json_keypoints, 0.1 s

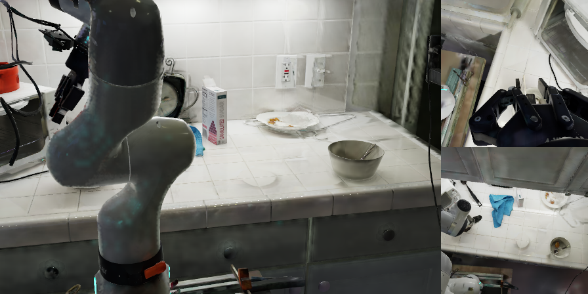R 366 130 201, -10 54 -84, 98 19 1, 40. Camera -853 45 572, 90 -23 -36, -25 -97 -1
{"arm": {"points": [378.0, 65.7, 301.5, 336.3, 124.4, 200.9, 395.3, 136.1, 201.3]}}

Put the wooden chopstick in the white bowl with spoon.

{"arm": {"points": [382.1, 65.1, 300.7, 339.3, 123.6, 200.4, 398.4, 135.3, 200.1]}}
